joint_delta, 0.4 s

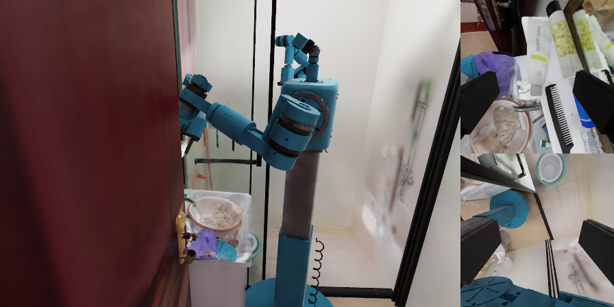R joints -124 -23 -5 115 -45 118 62, 184 -486 559, 0 5 -100, -3 -100 -5, 72. L joints -20 107 24 -46 83 -108 28, 511 165 405, 14 57 -81, 97 8 23, 72. Camera -120 1132 795, 35 -87 -34, -93 -37 0

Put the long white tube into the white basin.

L538501500531513499498500
